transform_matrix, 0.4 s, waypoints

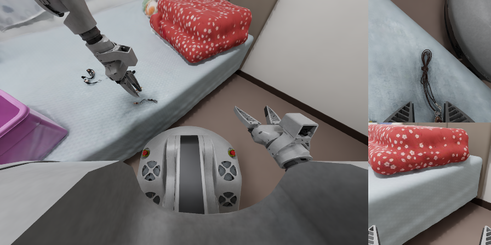R 287 -258 121, 94 0 -34, 0 -100 1, 119. L 424 268 77, 0 -18 -98, -100 7 -1, 34. Base. Head 0 62. Camera 35 25 482, 46 0 -89, 0 -100 0
right matrix: 0.343 0.003 0.939 0.287 0.009 -1.000 0.000 -0.258 0.939 0.008 -0.343 0.121; gripper: 0.119
left matrix: -0.067 -0.998 -0.003 0.424 -0.982 0.067 -0.175 0.268 0.175 -0.009 -0.985 0.077; gripper: 0.034
base: 0.000 0.000 0.000
head: 0.000 1.088

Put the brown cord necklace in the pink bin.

right matrix: 0.342 0.003 0.940 0.287 0.009 -1.000 0.000 -0.258 0.939 0.008 -0.342 0.121
left matrix: -0.076 -0.997 -0.016 0.429 -0.977 0.078 -0.197 0.235 0.198 0.001 -0.980 0.060; gripper: 0.035
head: 0.000 1.086
